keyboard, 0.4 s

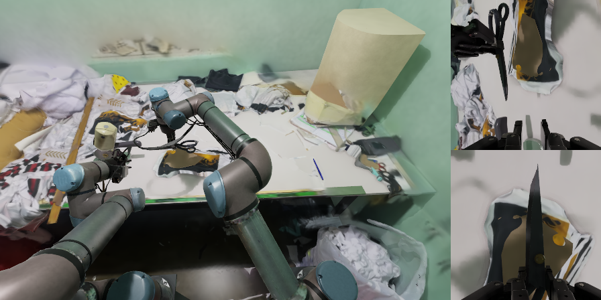R -281 792 710, 0 100 0, -15 0 99, 26. L -445 723 539, 8 71 70, -9 70 -71, 24. Camera 930, -2 76 65, 100 2 0

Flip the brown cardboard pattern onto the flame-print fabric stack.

R> a2 f56 s6 x25
